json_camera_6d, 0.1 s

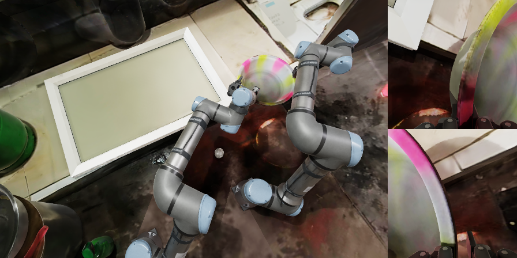R 547 -275 1154, -36 36 86, 93 3 37, 19. L 304 -161 1111, 38 -11 92, 54 -78 -32, 16. Camera 1263, 0 -35 -94
{"right": {"position": [0.547, -0.275, 1.154], "rotation": [-0.106, -0.932, 0.346, 0.928, 0.033, 0.371], "gripper": 0.019}, "left": {"position": [0.304, -0.161, 1.111], "rotation": [-0.748, -0.621, 0.233, 0.543, -0.775, -0.323], "gripper": 0.016}}

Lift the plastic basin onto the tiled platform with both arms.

{"right": {"position": [0.536, -0.291, 1.167], "rotation": [-0.106, -0.932, 0.346, 0.928, 0.031, 0.370], "gripper": 0.000}, "left": {"position": [0.294, -0.178, 1.124], "rotation": [-0.748, -0.622, 0.233, 0.543, -0.775, -0.325], "gripper": 0.000}}
